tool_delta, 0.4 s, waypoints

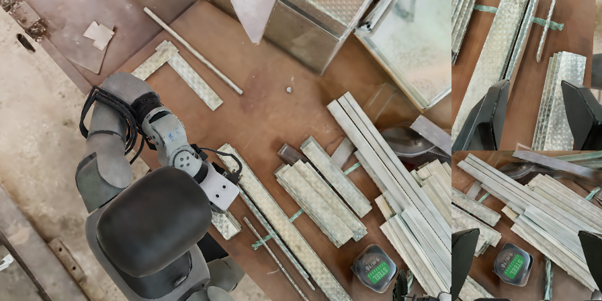R 336 869 -81, 24 60 76, 94 4 -33, 82. L 5 1021 70, 54 73 -42, -62 2 -78, 44. Camera 1090, 0 99 17, 100 0 0

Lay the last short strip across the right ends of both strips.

R500500500500500500501 L495543528481498518499
